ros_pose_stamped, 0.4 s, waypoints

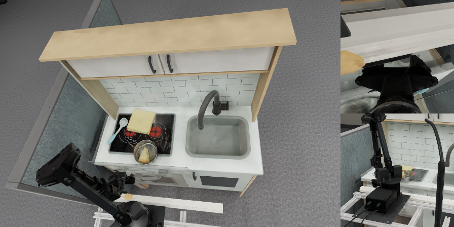R 150 120 31, 53 25 -81, -4 96 27, 55. Camera 8 -250 828, 47 23 -85, 14 -97 -19
pose: {position: {x: 0.1500, y: 0.1201, z: 0.0308}, orientation: {x: 0.019, y: 0.951, z: 0.137, w: 0.276}}
gripper: {position: 0.0550}

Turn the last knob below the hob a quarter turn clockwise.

pose: {position: {x: 0.1625, y: 0.0396, z: 0.0285}, orientation: {x: 0.006, y: 0.958, z: -0.080, w: 0.275}}
gripper: {position: 0.0560}
